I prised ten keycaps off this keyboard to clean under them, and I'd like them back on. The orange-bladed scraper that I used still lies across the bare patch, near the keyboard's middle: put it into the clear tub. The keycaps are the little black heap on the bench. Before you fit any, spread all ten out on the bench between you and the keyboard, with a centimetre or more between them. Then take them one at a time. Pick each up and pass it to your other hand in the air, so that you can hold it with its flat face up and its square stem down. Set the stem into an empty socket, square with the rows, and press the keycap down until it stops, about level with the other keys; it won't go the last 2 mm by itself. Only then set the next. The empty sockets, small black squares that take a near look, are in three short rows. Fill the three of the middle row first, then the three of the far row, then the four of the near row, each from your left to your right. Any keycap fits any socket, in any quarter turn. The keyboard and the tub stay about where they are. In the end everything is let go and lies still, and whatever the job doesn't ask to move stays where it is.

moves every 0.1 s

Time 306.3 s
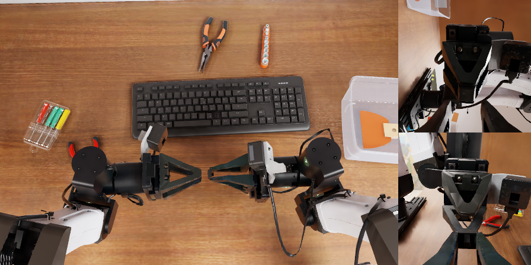C569 R507678294400500497497498600016 L504678295600501503500400501026

R497501498495500500500
R498501498
R498501498
R498501498
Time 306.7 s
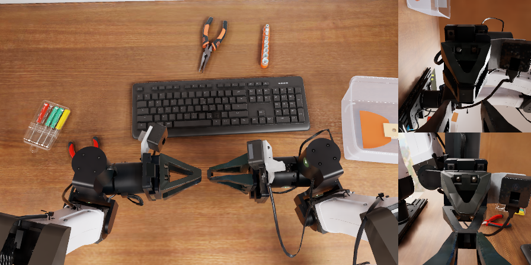C569 R507678294400500497497501600016 L504678295600500503500400502026

R498501498
hold
hold
hold
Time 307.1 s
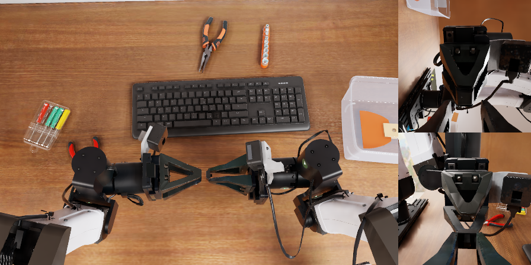C569 R507678294400500497497502600016 L504678295600500503500400501026

hold
L503500500
L506500500
L506500501
L506500502
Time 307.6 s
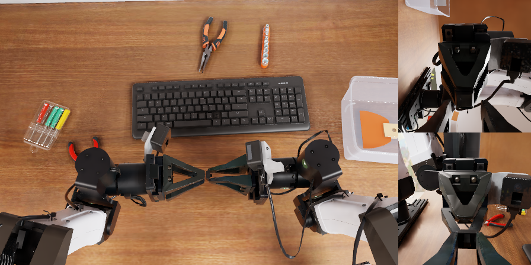C569 R507678294400500497497502600016 L506678294600500502500400501026

L506500503
L505500504
L503500504
L501500504
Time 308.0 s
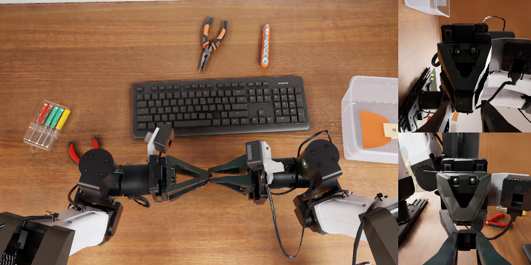C569 R507678294400500497497502600016 L507678294600501503500400501026

L501500504
L501500504500500501495
L500500504500500501495
L500498504501500500494
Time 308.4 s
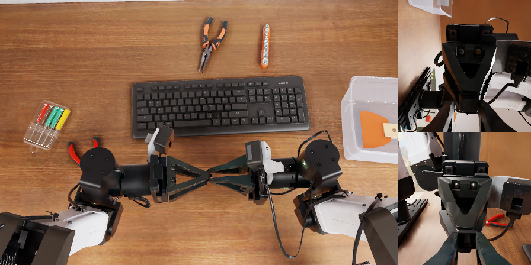C569 R507678294400500497497502600016 L507679294600502503501400504021

L501496504504500499494
L500496503503500500494
L500499503500500500494
L500499502501500500494
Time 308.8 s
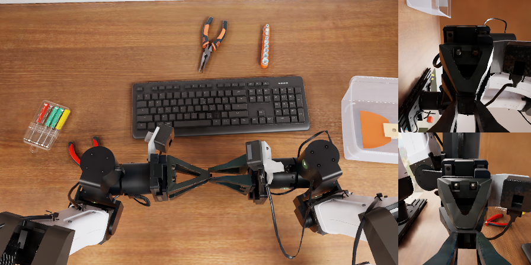C569 R507678294400500498498502600016 L507679294600501503501400502015

L500498501501500500494
L500498501501500500495
L500498501501500500507
L500498501
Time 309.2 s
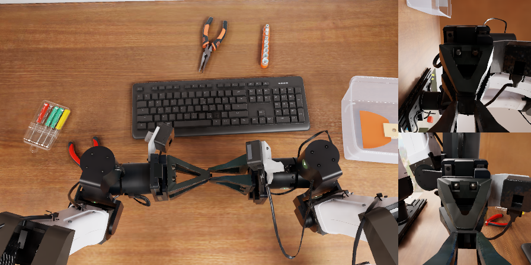C569 R507678294400500498498502600016 L507679294600501503501400502015

L500498501
hold
hold
hold
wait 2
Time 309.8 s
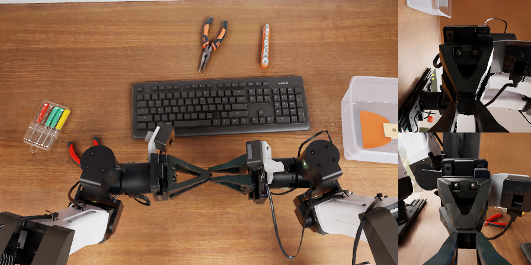C569 R507678294400500498498502600016 L507679294600501503501400502015

R500499500501499500514
R500499500501499500511
R500498500501499500505
R500498502 L499505498
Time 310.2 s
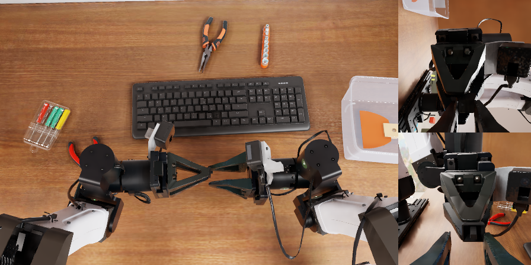C569 R507679294400501497497503600027 L508677295600501503501400499015

R500497502 L499506498
R500497502 L499505498
R509498502501502500500 L494508501498500504500
R518499502500504499500 L489510505498499507500
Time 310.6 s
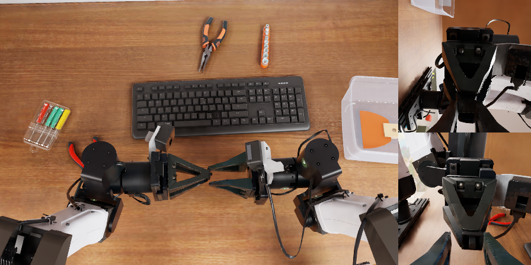C569 R507678294400501497497503600027 L507681295600505503505401509015

R523500502498511496500 L493507514505500512500
R523504501496517494500 L499501522513501516500
R522504501498521493500 L504500527521503519500
R522507507498525492500 L505503531524503520500
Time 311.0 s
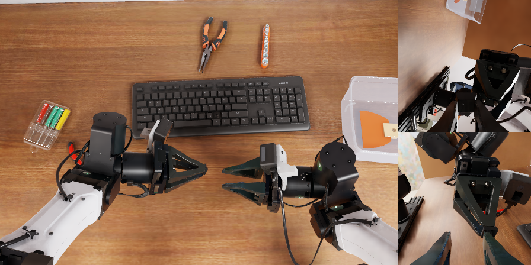C569 R513678293400506507507510599027 L506685299597523502522404520015

R523509510497527491500 L506508533522503522500
R524510512496528491500 L508517531515503524500
R525511513495529490500 L508519530512502525500
R526513513494529490500 L507520531510501525500
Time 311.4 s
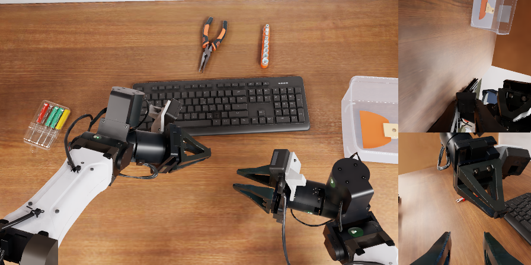C569 R519678293407518532534514593027 L508688309588548503548412507015

R526513514494530490500 L506521530507501525500
R527514514493530490500 L505522530505500526500
R527514514492530490500 L505522530504500526500
R527511514493530490500 L505521530504500526500
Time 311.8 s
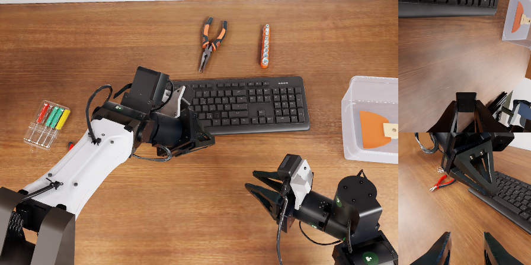C569 R526682294420532552558516580027 L510694317572569504569428504015

R528507515494530491500 L504522530504500526500
R529500517495531491500 L503522530503500526500
R530498517496532492500 L503523530503499526500
R531497516496532492500 L503522530503499527500
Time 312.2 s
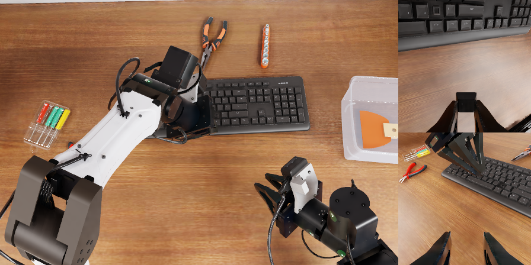C569 R531685294436543563574514565027 L512699325554584505584446503015

R526496515498526495500 L503522529502499527500
R520494514500519498500 L503522530502499527500
R514494511501512500500 L502523530502498527500
R509495507501508500500 L502523529502498527500
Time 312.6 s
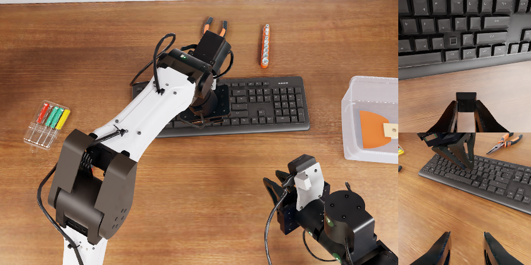C569 R536686297450548572585512551027 L514705334526596504596474502015

R506494506501506501500 L501523527502498526500
R505494505501505501500 L500522524503497524500
R503496503501503501500 L499518518503497519500
R502498502 L499517512502497512500
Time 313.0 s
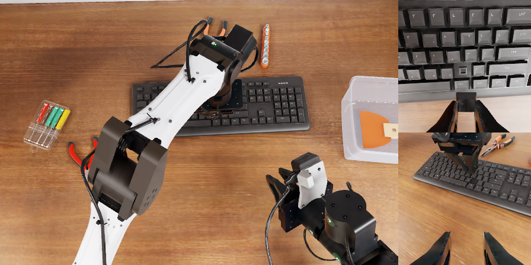C569 R537685298453547574587512548027 L515710341505600507600495502015

R501499501 L499517507502498507500
L499518503500498504500
L500519501499498503500
L500522500498498503500
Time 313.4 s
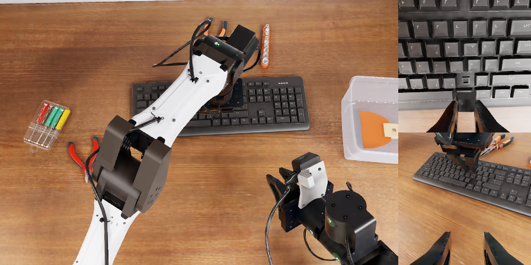C569 R537685298453547574587512548027 L515711343503600509600497502015

L500523499498499503500
L499524498498499503500
L499522497498499503500
L497522494496499504500
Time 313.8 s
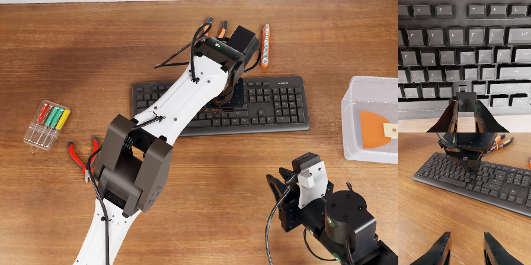C569 R537685298453547574587512548027 L516713344503599511600496502015

L497520493496499504500
L497520493496499504500
L497518493496499504500
L497518493496499504500
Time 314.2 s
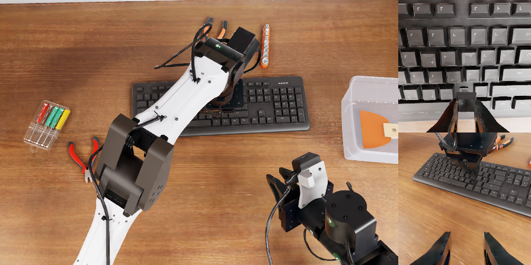C569 R537685298453547575587512548027 L515715344502600510600498502015

L498516493497499503500
L499510494498499502500
L500504497
hold
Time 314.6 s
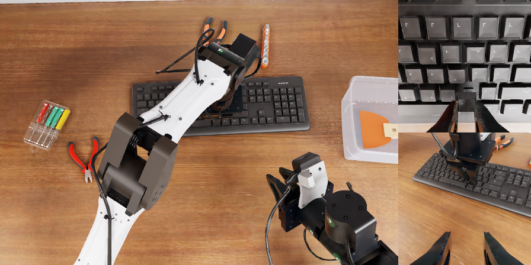C569 R537685298453547575587512548027 L514718342499600507600500503015

hold
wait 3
L501499502
L502498503501500499500
L502500503
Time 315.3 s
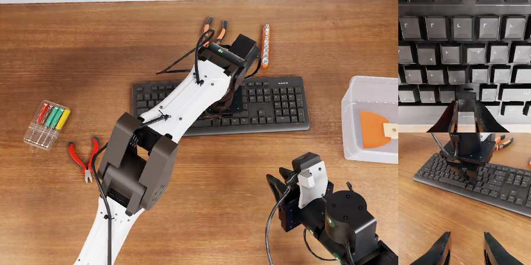C569 R537685298453547575587512548027 L514718342499600507600500503015

L502503502500500500500
L501505500
L500506499
L501503500
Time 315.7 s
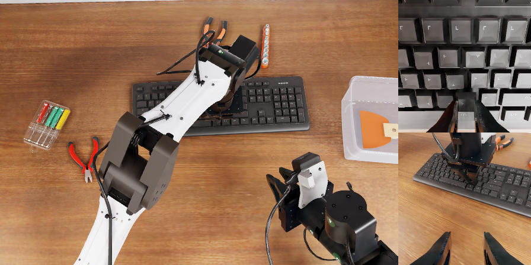C569 R537685298453547575587512548027 L515720342500600507600500504015

hold
hold
hold
L502493502501500499514
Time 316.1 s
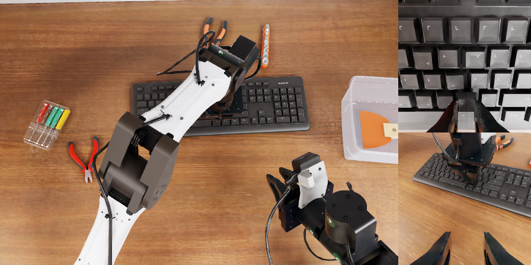C569 R537685298453547575587512548027 L515720342500600507600500504017

L503486504503500498500
L504480505504500497496
L504474506505500497494
L505469507506500496500
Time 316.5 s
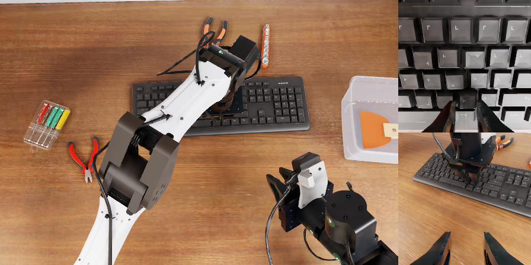C569 R537685298453547575587512548027 L515720342500600507600500504019

L505463508507500495500
L506460508508500495500
L506457509508500494500
L505459508508500494500
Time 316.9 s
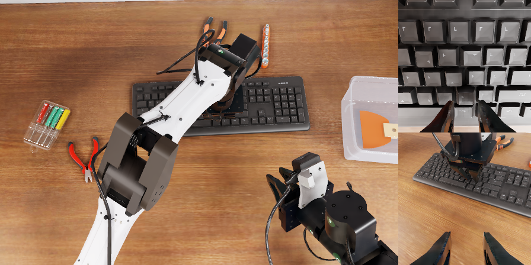C569 R537685298453547575587512548027 L515718343500600509600499504021

L505462508507500495500
L504469506506500496495
L503474506505500496495
L503480504504500497494
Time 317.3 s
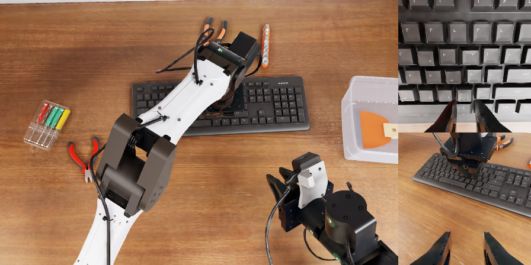C569 R537685298453547575587512548027 L515716343501600510600499504017

L502486503502500498494
L501493502501500499494
L501498502500500500495
L501499501500500500495
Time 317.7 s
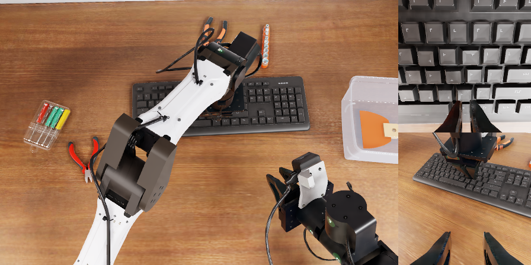C569 R537685298453547575587512548027 L515717343501600510600499504006

L500503501499500500495
L500505500499500501500
L500505500
L500505500499500501500
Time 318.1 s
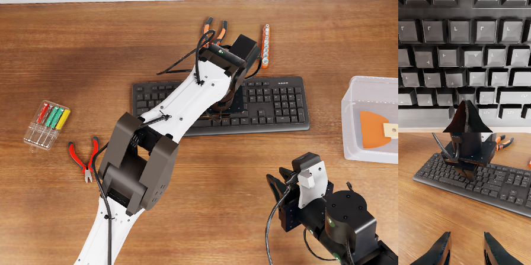C569 R537685298453547575587512548027 L515719343500600508600500504000

L500505500498500501500
L500507500
L501504501
L500504500
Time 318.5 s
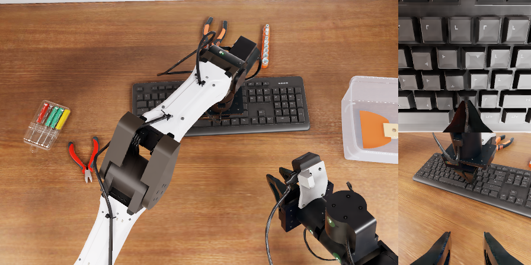C569 R537685298453547575587512548027 L515720342499600507600501504000

L500506500498500501500
L500506499
L500506500
L500506500
L500505500
L500505500
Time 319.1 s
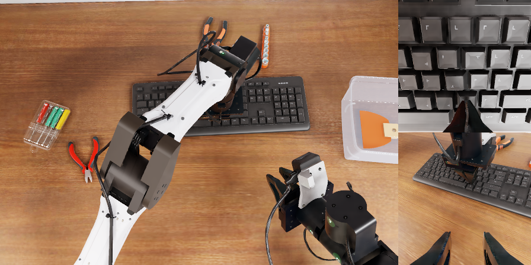C569 R537685298453547575587512548027 L515720342499600507600501504000

L500505500
L500505500
L500505500
L500505500
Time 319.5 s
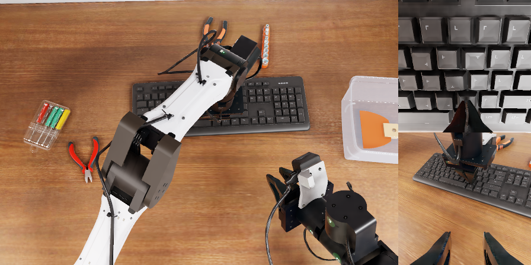C569 R537685298453547575587512548027 L515720342498600506600501504000

L500505500
L500505500
L500505500
L500505499
L502487503503500497500
L504469506507500495500
L503455505510500493540
L502442503514500492540
L493441489517500494531
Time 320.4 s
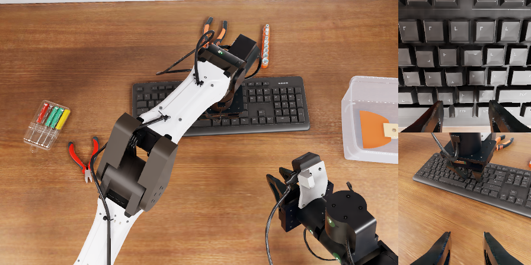C569 R537685298453547575587512548027 L515717342501599511600498504041

L486445478519500496511
L479453469519500499505
L476461467518500501500
L473466467518499502500
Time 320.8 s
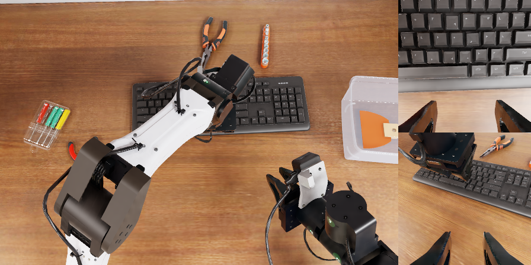C569 R537685298453547575587512548027 L509709332502596527600497502049

L473467468518498502500
L472467468519498502500
L473467469519498502500
L474469471519498501500
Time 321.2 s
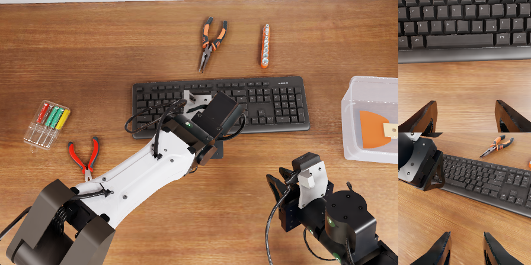C569 R537685298453547575587512548027 L503705322499592539600500501049

L480473481515498500500
L481476484513497500500
L484479486512497500500
L485479485512498499500
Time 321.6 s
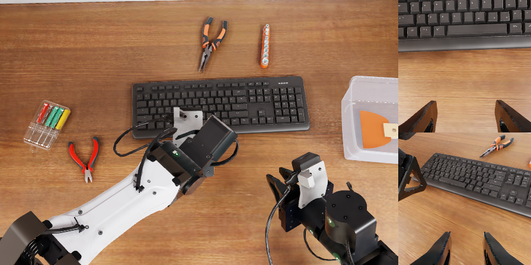C569 R537685298453547575587512548027 L497702315496587548600503502049

L487479489512498498500
L488480491511498498500
L490482492509499498500
L491483493508499498500
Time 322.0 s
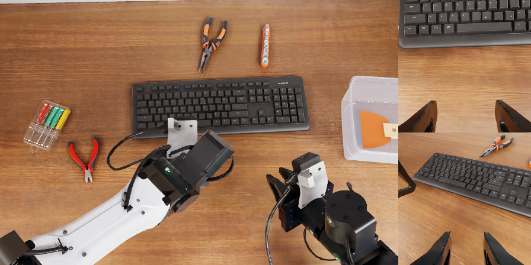C569 R537685298453547575587512548027 L494701311496584554600504502049

L491483494508499498500
L492483494508499498500
L492484494508499498500
L494485496507499497500
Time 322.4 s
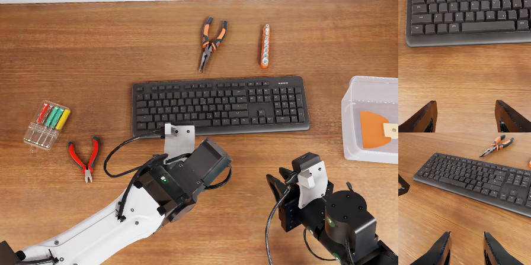C569 R537685298453547575587512548027 L493700309495582557600505502049

L495486498506499497500
L496486499506499497500
L497486499505499497500
L497487499505499497500
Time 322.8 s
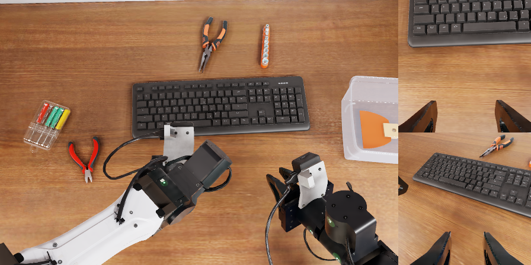C569 R537685298453547575587512548027 L492699309494582558600505503049

L497487500505499496500
L497489500504500497500
L498493500503500498500
L498497500
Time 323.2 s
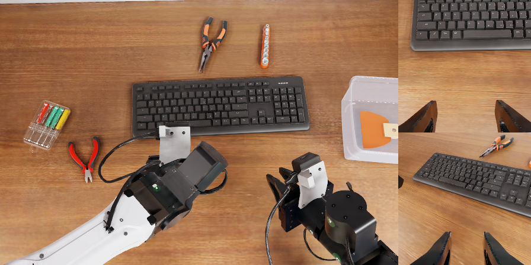C569 R537685298453547575587512548027 L492696308496579561600502503049

hold
hold
hold
hold
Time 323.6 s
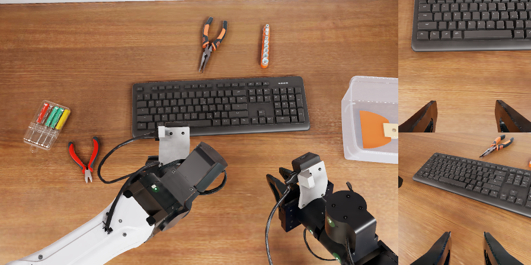C569 R537685298453547575587512548027 L492696308496579561600502504049

hold
hold
hold
hold
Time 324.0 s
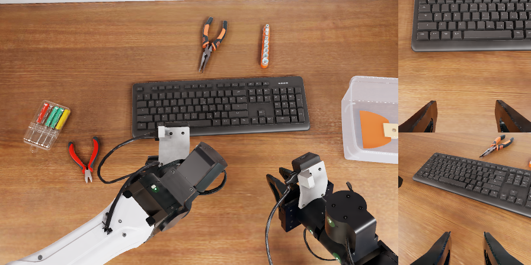C569 R537685298453547575587512548027 L492696308497579561600502504049

hold
hold
hold
hold
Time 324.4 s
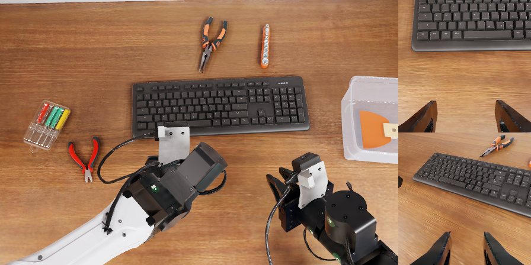C569 R537685298453547575587512548027 L492696308497579561600502504049

done
